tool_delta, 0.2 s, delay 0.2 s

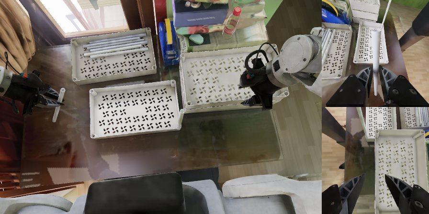R 235 663 220, -26 97 -2, -9 0 100, 47. L -362 688 209, 58 81 -11, 7 -18 -98, 12. Camera 892, -4 96 26, 100 4 0

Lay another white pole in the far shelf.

R500500500500500500501 L508367522516442497488
